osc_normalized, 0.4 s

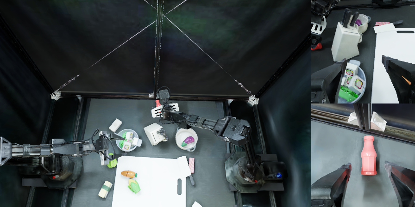R 346 -30 43, 58 27 -77, 31 -94 -9, 55. L 80 146 175, 18 -92 -36, -98 -16 -9, 60. Camera -216 17 1256, 44 -2 -90, 2 -100 2

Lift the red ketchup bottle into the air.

[0.011, 0.007, -0.052, 0.000, 0.000, 0.000, -0.77, 0.000, 0.000, 0.000, 0.000, 0.000, 0.000, -1.00]
